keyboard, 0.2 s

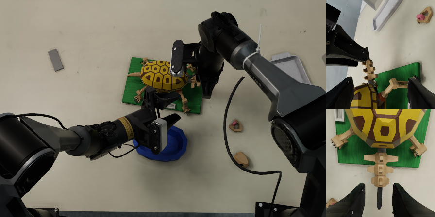R 98 766 351, 0 100 2, 12 -2 99, 32. L 19 766 267, 81 33 49, 1 82 -57, 59. Camera 865, -1 94 33, 100 1 0

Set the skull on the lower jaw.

-
